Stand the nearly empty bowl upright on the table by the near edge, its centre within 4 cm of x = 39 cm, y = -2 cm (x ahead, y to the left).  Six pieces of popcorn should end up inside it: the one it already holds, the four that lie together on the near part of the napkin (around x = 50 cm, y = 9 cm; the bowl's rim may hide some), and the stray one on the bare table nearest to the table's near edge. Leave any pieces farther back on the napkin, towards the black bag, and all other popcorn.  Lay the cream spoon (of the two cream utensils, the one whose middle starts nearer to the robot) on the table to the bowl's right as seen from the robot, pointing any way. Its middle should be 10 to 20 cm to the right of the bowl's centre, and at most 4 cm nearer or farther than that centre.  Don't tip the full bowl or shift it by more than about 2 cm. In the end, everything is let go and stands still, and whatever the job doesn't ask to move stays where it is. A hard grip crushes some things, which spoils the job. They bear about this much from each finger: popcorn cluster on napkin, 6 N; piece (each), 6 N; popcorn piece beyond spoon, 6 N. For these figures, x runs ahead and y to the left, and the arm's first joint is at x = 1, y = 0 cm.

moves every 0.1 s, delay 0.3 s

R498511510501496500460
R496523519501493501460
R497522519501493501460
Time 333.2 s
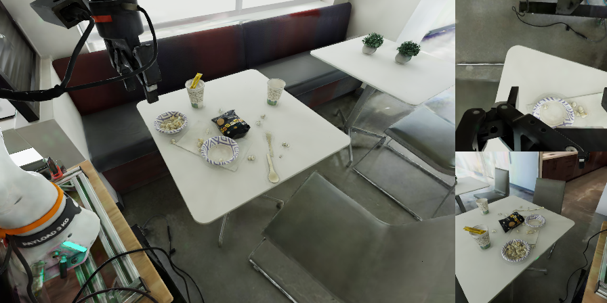C550 R460569338504599485429514569088e368495268

R496528524501491501460
R496531528502490501469
R494535532503488502479
R493538534503487502489
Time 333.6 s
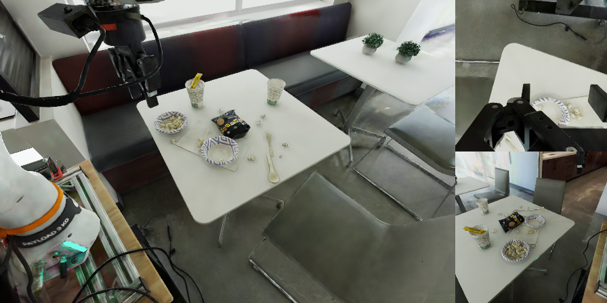C550 R459575342505599484425514565056e371493269

R493539534503487503500
R493538534503487503500
R494538534503487503500
R494538535503487502500
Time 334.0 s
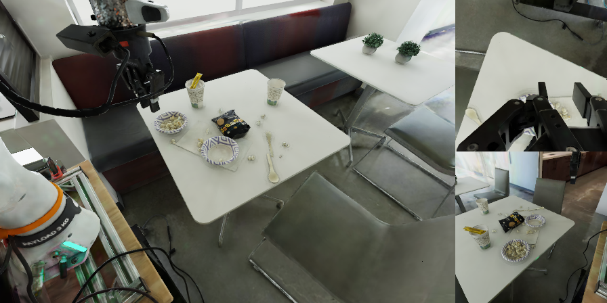C550 R457585350505599486418512556034e376490272

R494538535503487502500
R493539535503487503500
R493539535503487503500
R493538534503488503500
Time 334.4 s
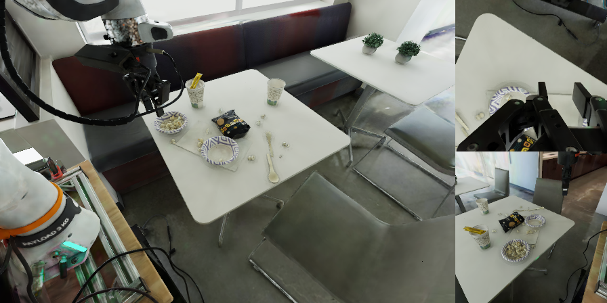C550 R456595358506599488412510547034e382487277

R493539535503488503500
R493539535503487503500
R494538536503487503500
R494538537503487503500
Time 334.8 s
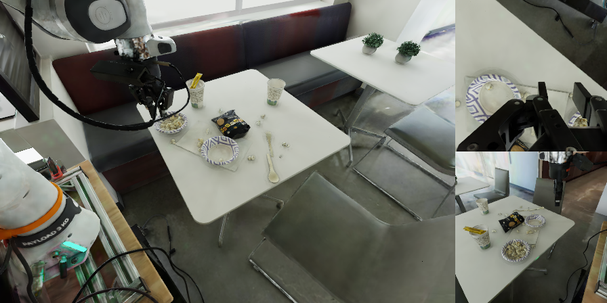C550 R453606367505599491407508536034e390484286

R495538538503487503500
R495537539502488503500
R496538540502488503500
R496539540502487503500
